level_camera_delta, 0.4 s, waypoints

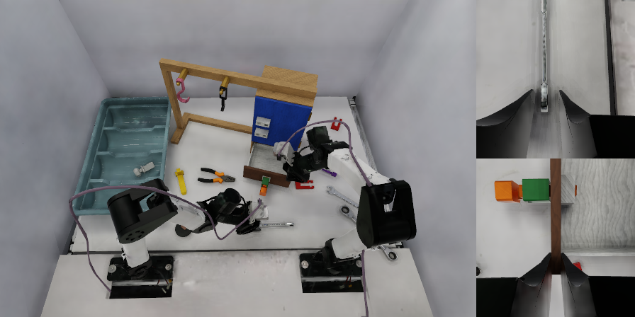R 189 852 455, -61 78 16, 25 0 97, 10. L 81 922 304, 87 50 2, 3 -2 -100, 29. Camera 942, 1 85 53, 100 -1 0

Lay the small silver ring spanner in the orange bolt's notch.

R500500500500500500490 L502498503500498499501
